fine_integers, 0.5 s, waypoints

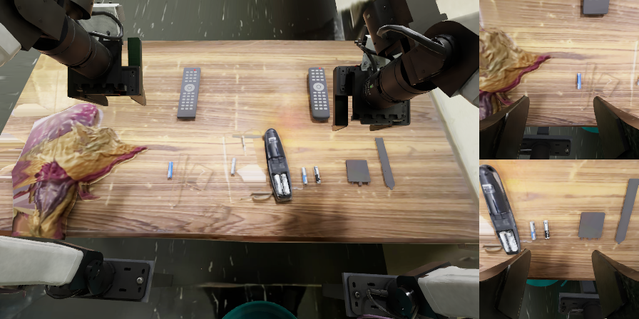R 299 -197 175, 42 3 -91, 4 -100 -1, 69. L 321 257 204, 42 2 -91, 4 -100 0, 74. Camera 8 0 594, 44 5 -90, 6 -100 -2
29928,-19719,17497,-30489,-619,-6654,6949,32128,25724,20449,-30585,-665,-6781,7412

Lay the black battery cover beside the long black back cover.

done
